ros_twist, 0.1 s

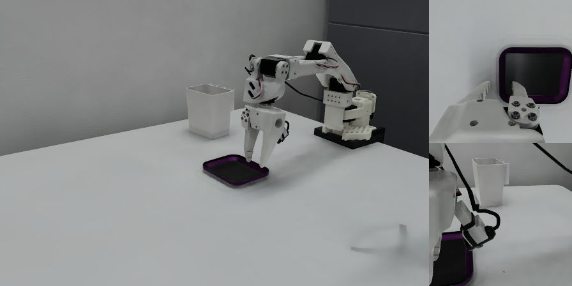R 285 59 46, 14 3 -99, 5 -100 -2, 29. Camera 738 603 340, -52 -77 -35, -83 56 0

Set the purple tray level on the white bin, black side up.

twist: {linear: {x: -0.001, y: 0.002, z: -0.096}, angular: {x: -0.01, y: 0.06, z: 0.00}}
gripper: {position: 0.029}
